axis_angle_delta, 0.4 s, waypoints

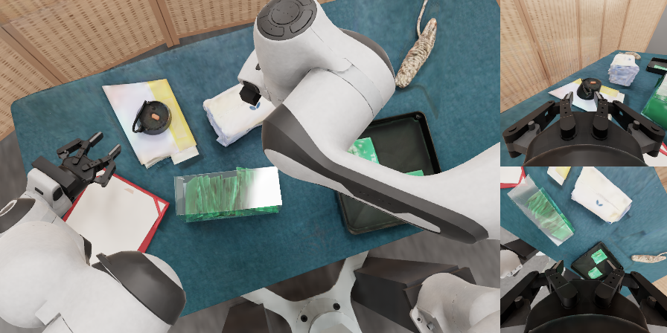R 459 -9 302, -15 -14 -98, 66 -75 0, 85. L 617 403 109, 57 -73 -37, -79 -61 -1, 45. Camera 284 155 1022, 19 -6 -98, -32 -95 0

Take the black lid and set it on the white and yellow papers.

right gripper: 8.5
left position: -2.1 0.8 3.5; rotation: -0.18 0.98 -0.04 1.3; gripper: 4.5
